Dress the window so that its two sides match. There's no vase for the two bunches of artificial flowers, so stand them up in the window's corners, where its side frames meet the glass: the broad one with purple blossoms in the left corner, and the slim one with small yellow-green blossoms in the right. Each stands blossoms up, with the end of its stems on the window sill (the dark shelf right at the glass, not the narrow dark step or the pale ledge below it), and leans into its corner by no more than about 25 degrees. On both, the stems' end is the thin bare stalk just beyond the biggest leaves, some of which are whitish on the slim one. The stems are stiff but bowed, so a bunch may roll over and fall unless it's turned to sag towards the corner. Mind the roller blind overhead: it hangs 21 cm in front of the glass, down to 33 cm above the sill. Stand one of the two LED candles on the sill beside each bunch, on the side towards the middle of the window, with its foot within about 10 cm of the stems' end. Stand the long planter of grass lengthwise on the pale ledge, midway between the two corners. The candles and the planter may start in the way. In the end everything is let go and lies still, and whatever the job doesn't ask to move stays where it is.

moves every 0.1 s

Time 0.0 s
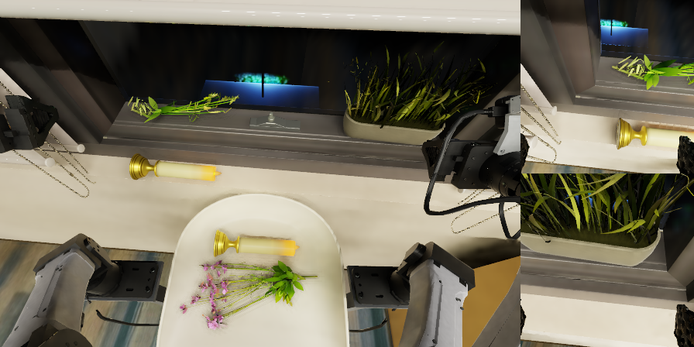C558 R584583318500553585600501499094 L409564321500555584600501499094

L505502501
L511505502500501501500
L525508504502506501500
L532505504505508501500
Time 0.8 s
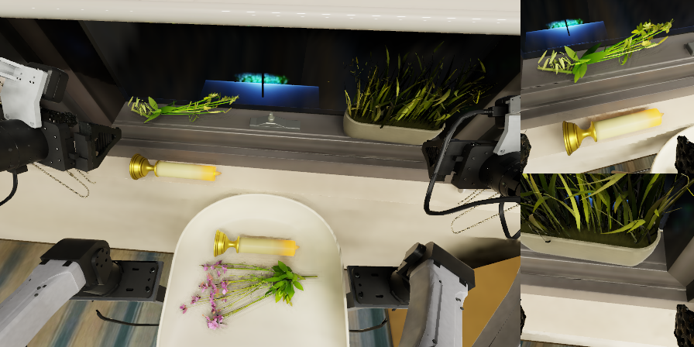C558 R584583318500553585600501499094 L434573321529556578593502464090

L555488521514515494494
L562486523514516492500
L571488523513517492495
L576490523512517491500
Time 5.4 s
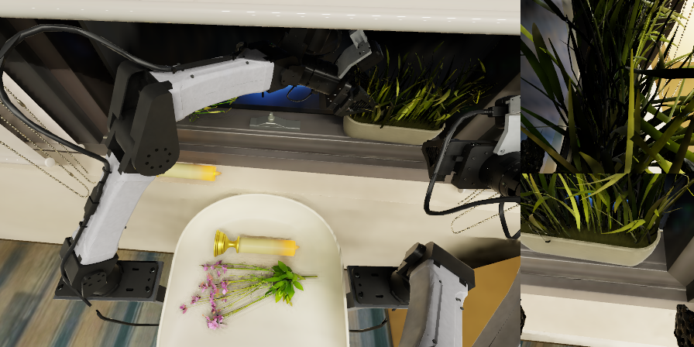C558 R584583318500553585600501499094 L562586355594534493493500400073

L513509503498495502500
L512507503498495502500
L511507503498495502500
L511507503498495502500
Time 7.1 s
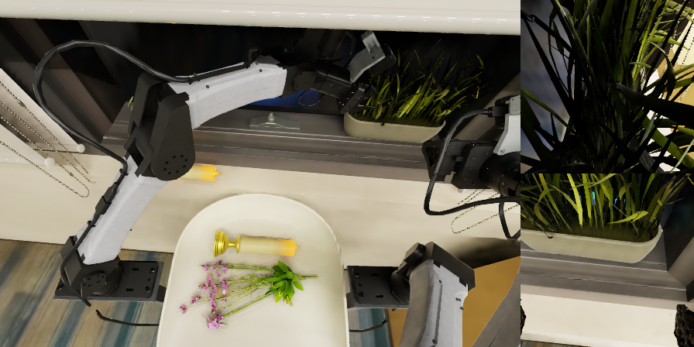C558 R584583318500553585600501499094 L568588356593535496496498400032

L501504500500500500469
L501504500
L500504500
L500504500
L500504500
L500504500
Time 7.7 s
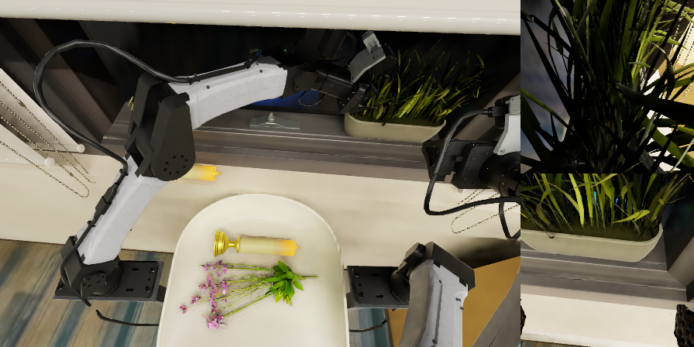C558 R584583318500553585600501499094 L568588356594535496497498400032

L500504500
L500503500
L499503500
L499504500
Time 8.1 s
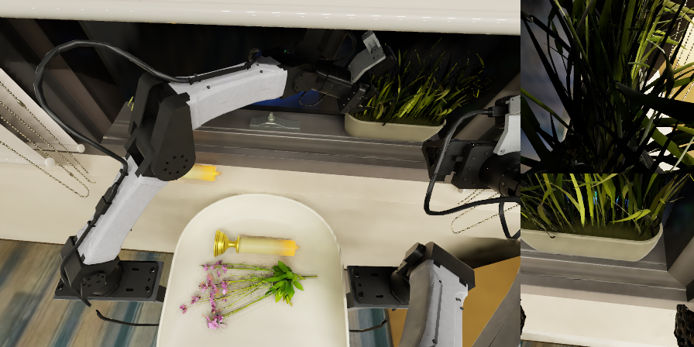C558 R584583318500553585600501499094 L568588356594535496497499400032

L499504500
L499504500
L499504500
L499503500
L498497498
L497490495498500502490
L496477492499500501490
L496464488500501500490
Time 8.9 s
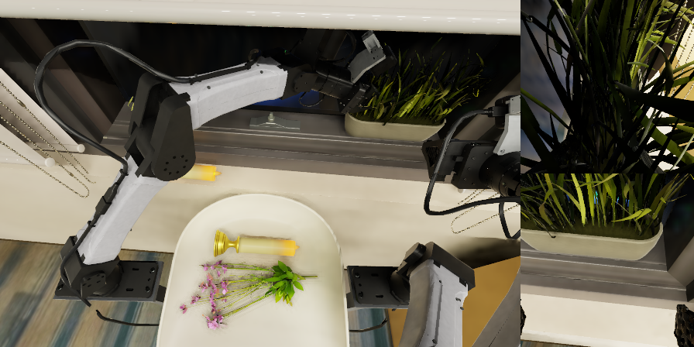C558 R584583318500553585600501499094 L568588356594535496497499400032

L486460477501504499490
L477455466503508497490
L465458457503510497490
L458459453503512496490
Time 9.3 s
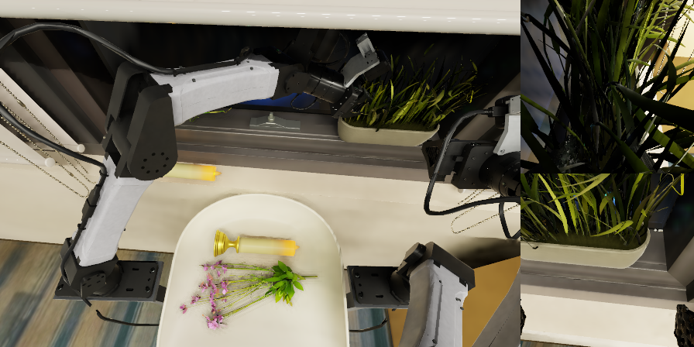C558 R584583318500553585600501499094 L561589350592539494495498400031

L453463456503512494490
L450467462503511493490
L447472467502509492490
L445476474502507493490
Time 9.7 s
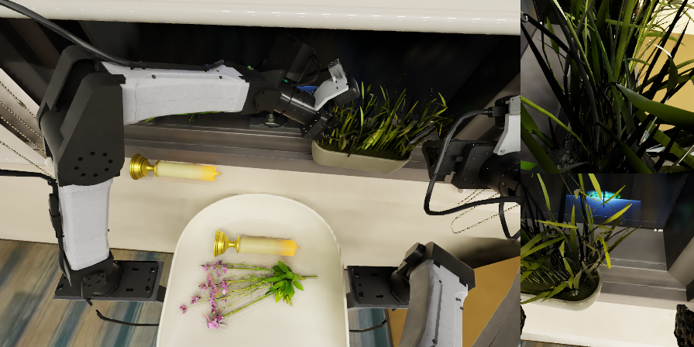C558 R584583318500553585600501499094 L545600338587547487491489401031

L448459481507506487490
L454431484514507479490
L459416486518508474490
L462418487519508473490
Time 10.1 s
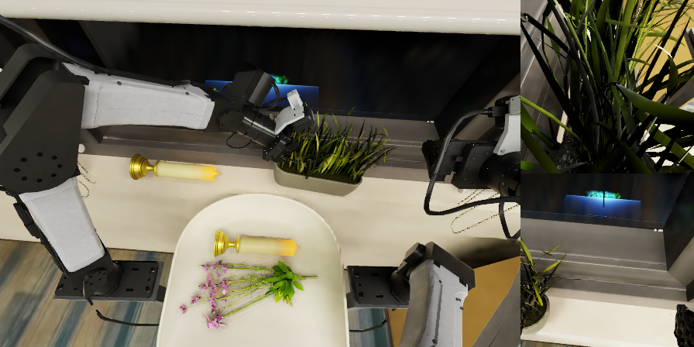C558 R584583318500553585600501499094 L525609333584553487496482402031

L463430488518509474490
L461440489517509476490
L461445492517509477490
L462445495518510477490
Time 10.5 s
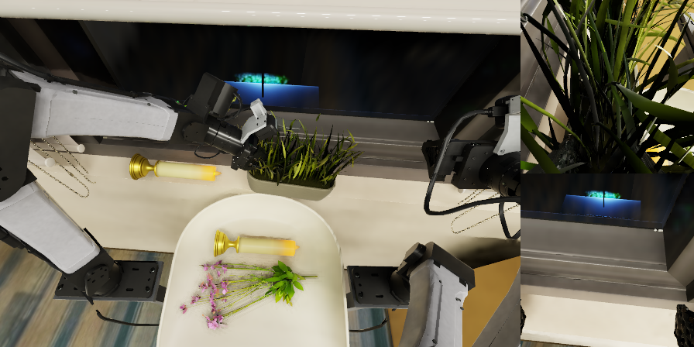C558 R584583318500553585600501499094 L508612331585551488497482402031

L465447499518509478490
L466453501518509479490
L477458501517508480490
L486464500516508482490
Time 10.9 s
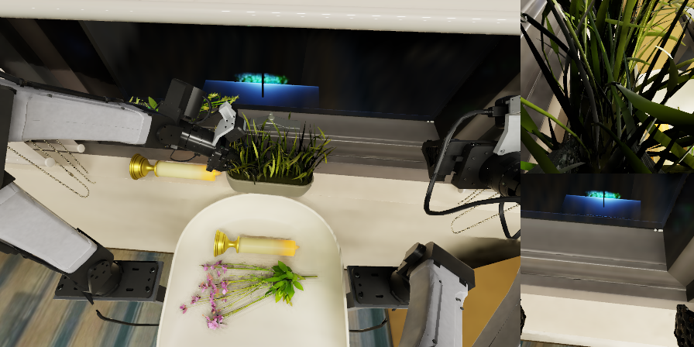C558 R584583318500553585600501499094 L496614332588546491497486401031

L496465499514508485490
L499467500512506487490
L501466500511506488490
L502466500510505488490
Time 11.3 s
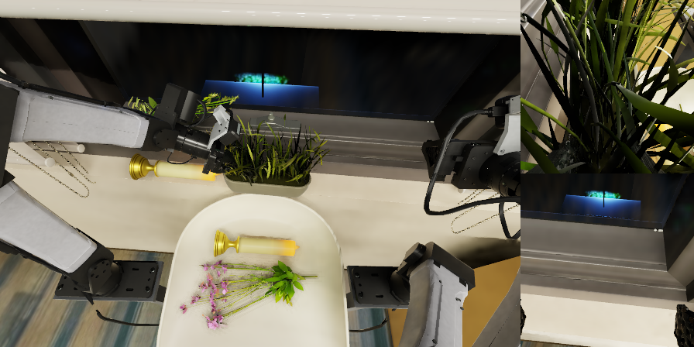C558 R584583318500553585600501499094 L494615332589544491495489401031

L503465501510505489490
L503465501509505489490
L503465501509505489490
L504464501509505489490
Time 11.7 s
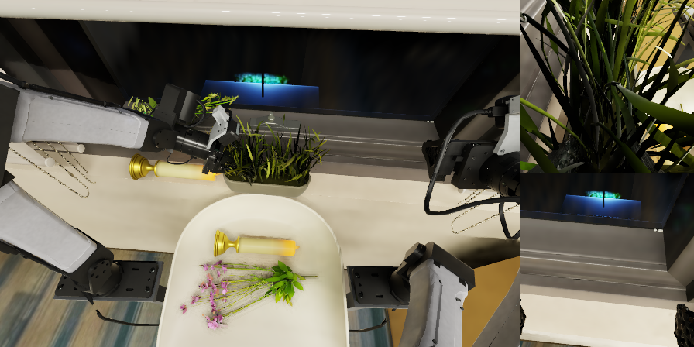C558 R584583318500553585600501499094 L494615332590544491496489401031

L504465500509505489490
L505466499508506490490
L506469498507506490490
L505477499505505492490
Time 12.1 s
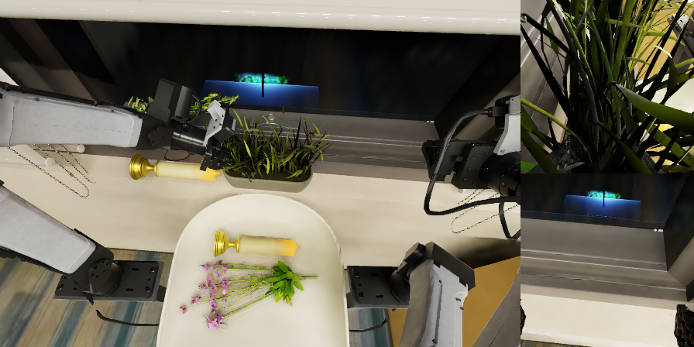C558 R584583318500553585600501499094 L494610332592539491493494400031

L505485501503503495490
L503490503502501497490
L502493503
L501496502
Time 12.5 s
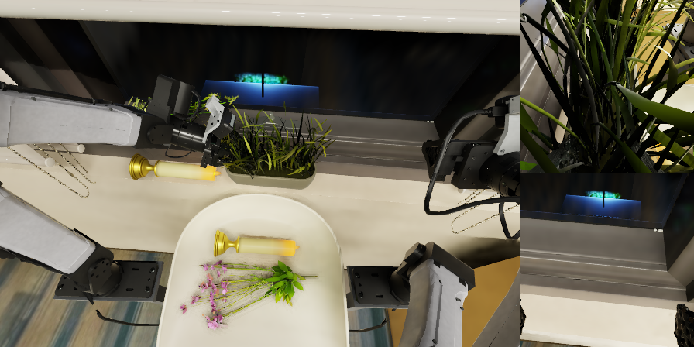C558 R584583318500553585600501499094 L495607332593536490490497401031

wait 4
L500504503
L500506504500500501490
L499506504
L499510505
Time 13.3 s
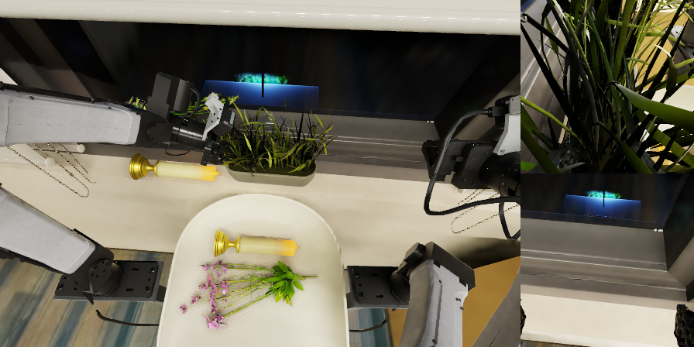C558 R584583318500553585600501499094 L495605333593535491490499400031

L499514505499500503490
L499517505498500503490
L499519505498500503490
L498524505496500504490
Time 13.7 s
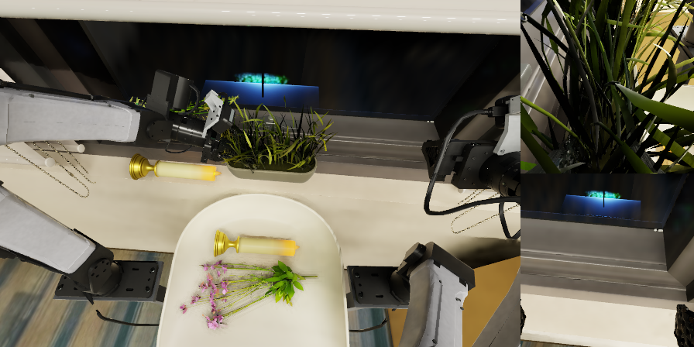C558 R584583318500553585600501499094 L495605335593535491491501400031

L498526504496500505490
L498526505497501505490
L498524504497501504490
L498526502496500504490
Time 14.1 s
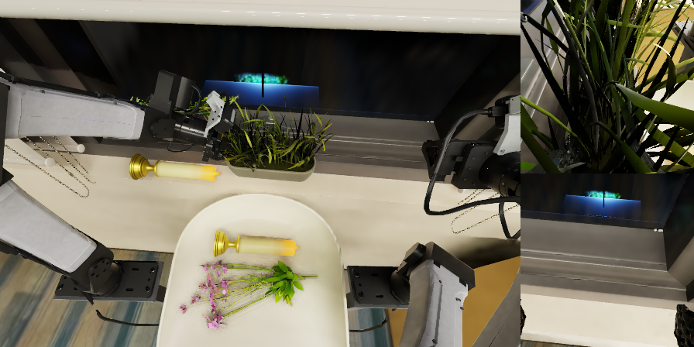C558 R584583318500553585600501499094 L495607337593535492490502400031

L497528500495500505490
L498528499495500504490
L498529498495500504490
L498530498496500504490
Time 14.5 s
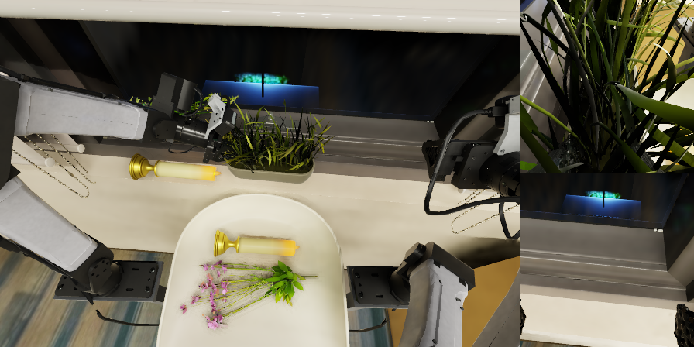C558 R584583318500553585600501499094 L495609337593536491490501400031

L497528498496500504490
L497529497496500504490
L497531497496500504490
L497531496496500504490
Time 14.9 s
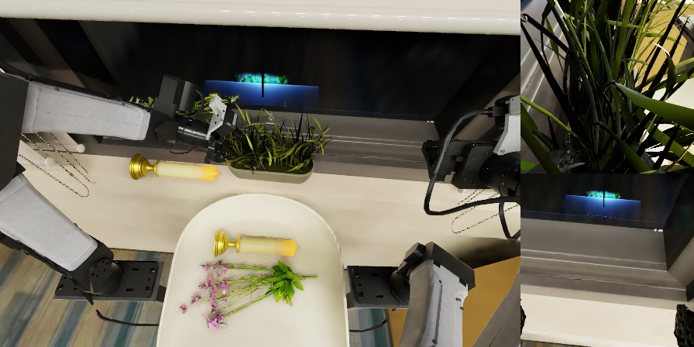C558 R584583318500553585600501499094 L495610338593536491490501401031

L496532496496500504490
L496533495495500504490
L496533494496500504490
L495531494496500504490
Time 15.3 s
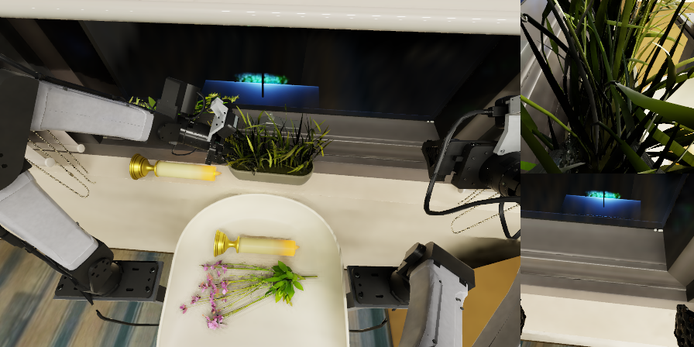C558 R584583318500553585600501499094 L495612338593536491490501401031

L495528494496500504490
L495527495496500504490
L495527495496499504490
L495527495496499504490
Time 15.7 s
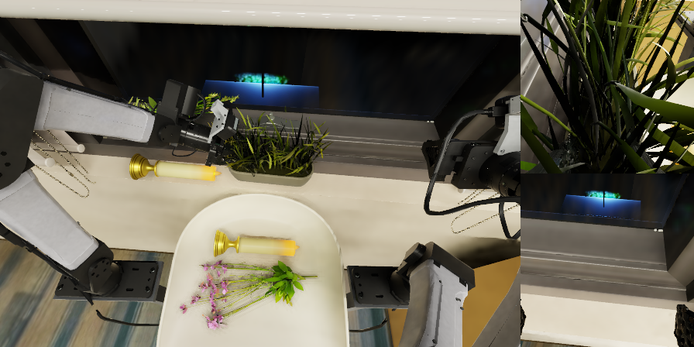C558 R584583318500553585600501499094 L495614337593536490489500401031

L496523495496499503490
L497515497497499503490
L497512498497499503490
L497512498497499503490
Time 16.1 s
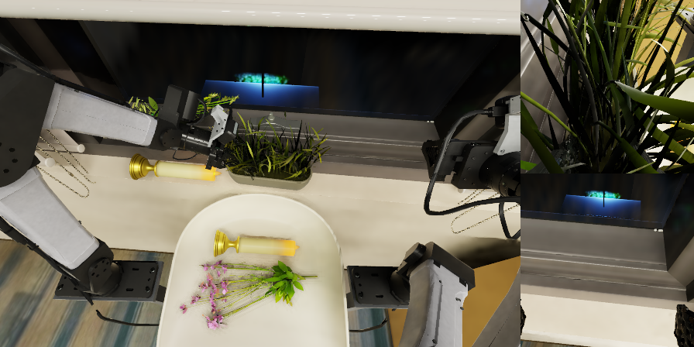C558 R584583318500553585600501499094 L495616337593536489489500401031

L497512498497499504490
L497511498497498504490
L496511498497498504490
L496511498497498504490
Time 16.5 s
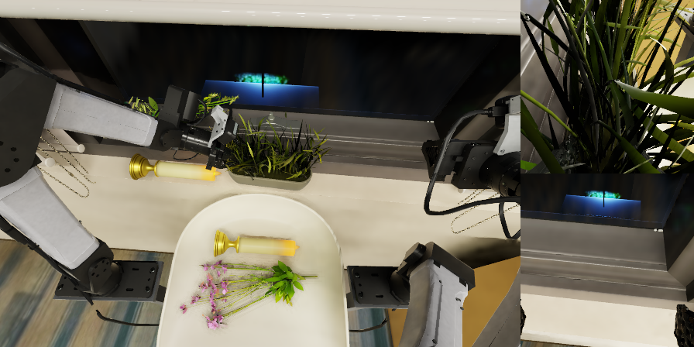C558 R584583318500553585600501499094 L495616337593535489488501401031

L500500500500500500490
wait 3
L500500500500500500526
L500500500500500500526
L500500500500500500522
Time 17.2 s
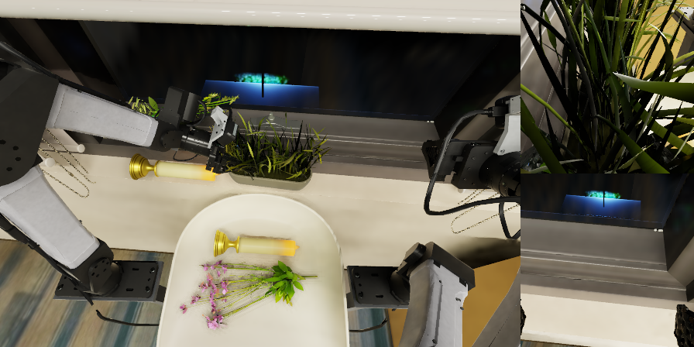C558 R584583318500553585600501499094 L495617337593535489488501401055

L501498500
L501497500
L501497500
L501497500
L501497500
L501497500
L501497500
L494493496498501501500
L487488492496502502500
L478477492495502502500
L473463495496502500500
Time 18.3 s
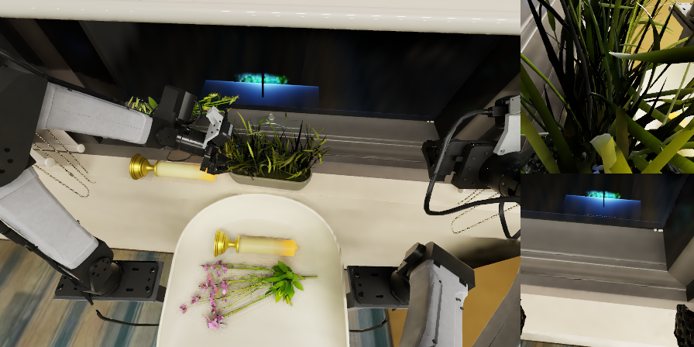C558 R584583318500553585600501499094 L492617336592538489489498401056

L471452498497499499500
L470448497496496499500
L463448492495489501500
L456447489494482504500
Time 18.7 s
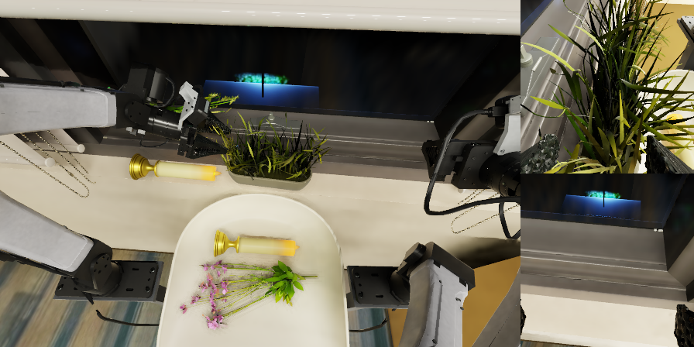C558 R584583318500553585600501499094 L482604339592538497496500400056

L452463477494479514500
L450485465492478525500
L457511454489481534500
L460526450487483539500
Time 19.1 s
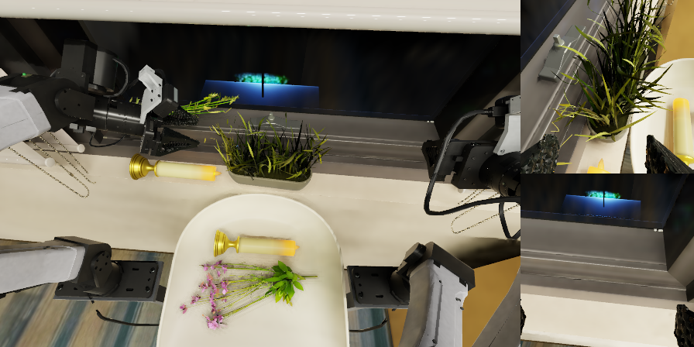C558 R584583318500553585600501499094 L467591332581555519518507402056

L468535450489487541505
L475538449491490541505
L484539455493494540507
L489541461495495540500
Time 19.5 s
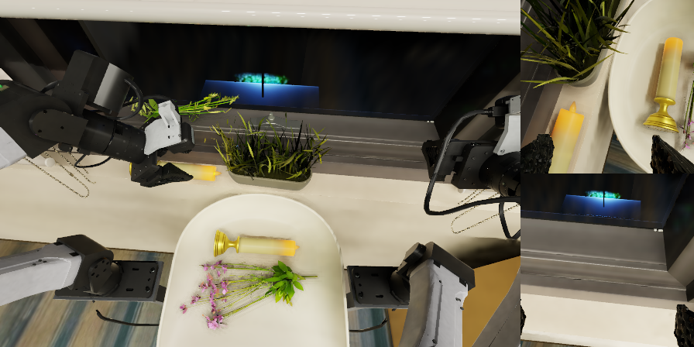C558 R584583318500553585600501499094 L465599317556580519516512402064

L501543468495498539506
L510544473496501538500
L519547477495502538507
L528545481495502536505
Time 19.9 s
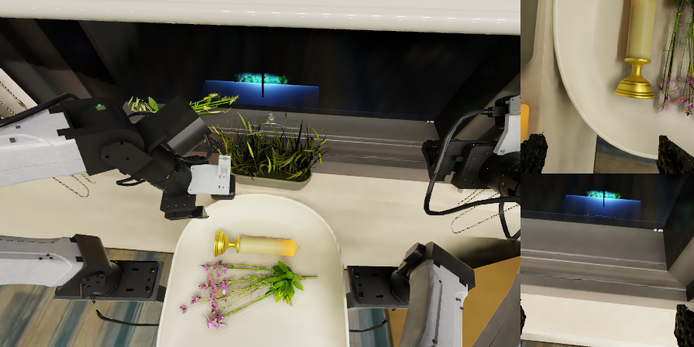C558 R584583318500553585600501499094 L473615305523597508499508400072

L533544485495500534505
L535545487494499533500
L530549488495496533500
L525550488496495533500
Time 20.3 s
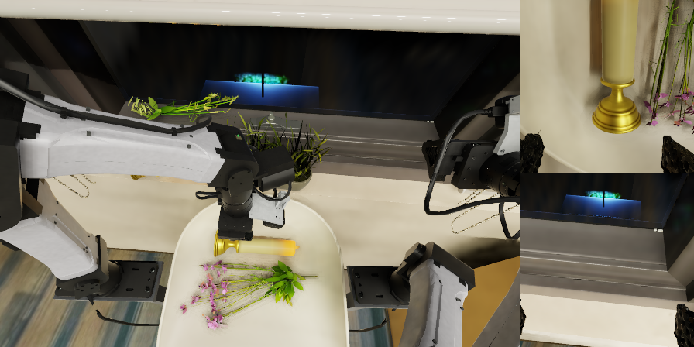C558 R584583318500553585600501499094 L490634301492600499494499400075

L518543488500495528500
L512536489502496525500
L505524490503497520500
L502517492503499517500
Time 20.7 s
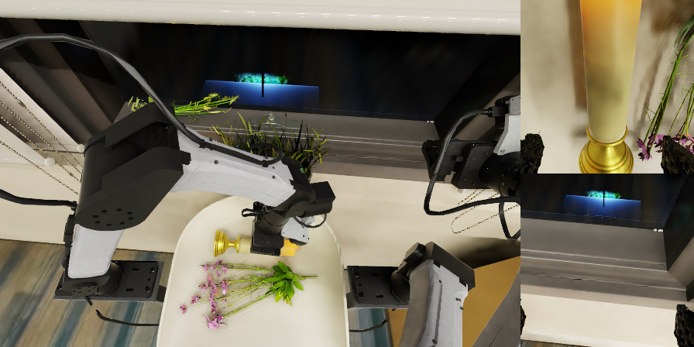C558 R584583318500553585600501499094 L500648298476597499496498400075

L492506494502499514500
L486499496502499512500
L482495497502499512500
L482494497501500511500
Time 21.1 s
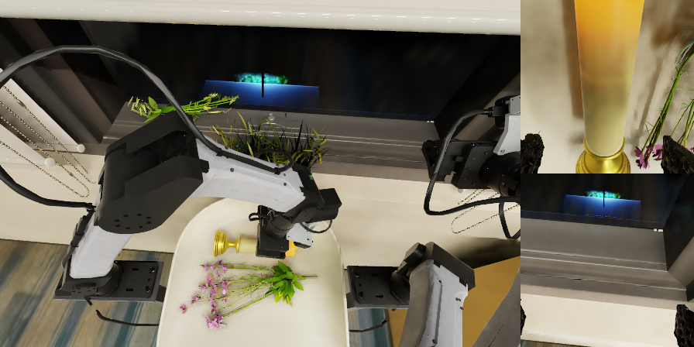C558 R584583318500553585600501499094 L502650297474597500497499400075

L483495497501500511500
L483495497501501511500
L484496497501501510500
L485497497500500508500
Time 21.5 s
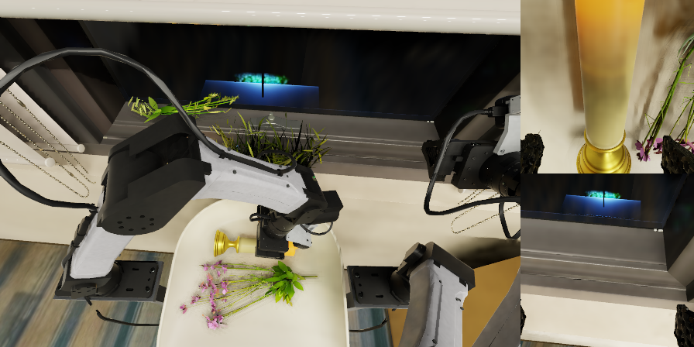C558 R584583318500553585600501499094 L500650297470595501497500400075

L487497497499500506500
L492498498499500504500
L495499499
L498500500
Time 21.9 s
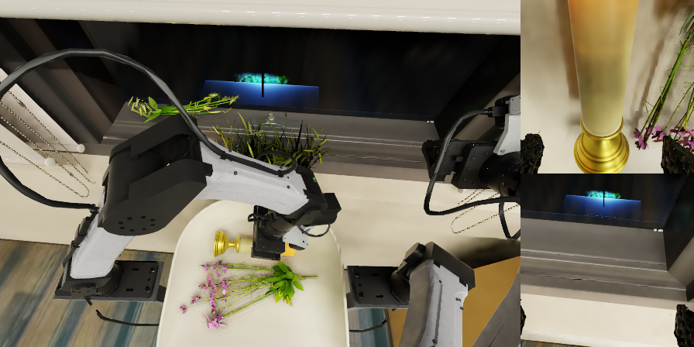C558 R584583318500553585600501499094 L497649296465594501497500400075

hold
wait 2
L499509502
L496517503500501499500
L493526503
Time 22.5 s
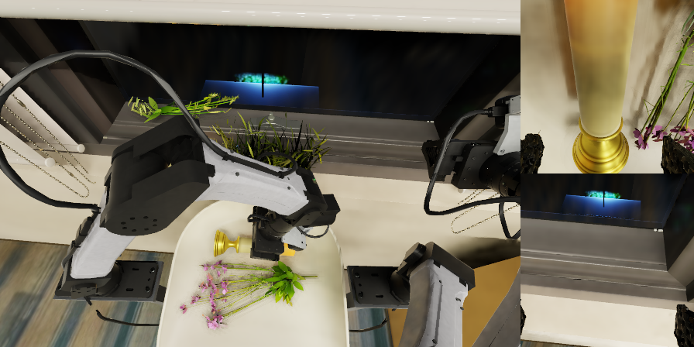C558 R584583318500553585600501499094 L496650296464593501497499400075

L492530504
L495530504501501497500
L499526505501501495500
L502521506501501495500
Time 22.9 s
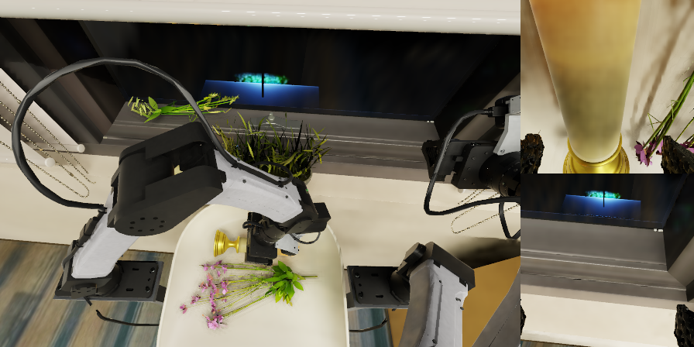C558 R584583318500553585600501499094 L493657295462593501497499400075

L502519506501501495500
L501518506500501495500
L499517506500501496500
L499516506500501496500
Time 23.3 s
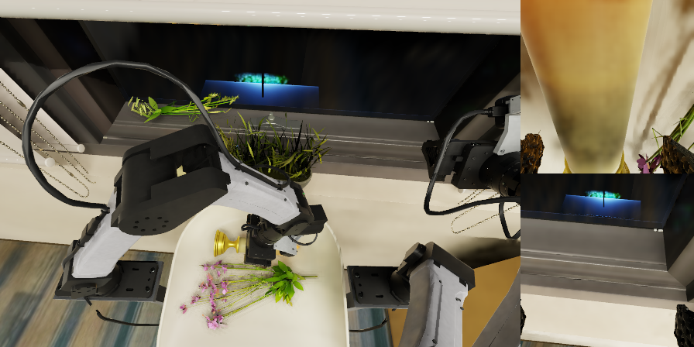C558 R584583318500553585600501499094 L493660296463593501497500400075

L500516505500501497500
L499515505500501497500
L500512505500501497500
L500509505500501497500
